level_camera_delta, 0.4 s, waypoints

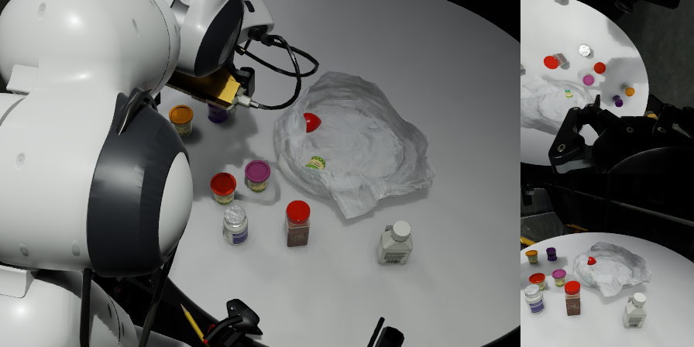R -93 801 680, -13 98 12, -92 -16 36, 88. Camera 1101, 0 83 55, 100 0 0

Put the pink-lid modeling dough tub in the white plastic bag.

R580665521487532489487
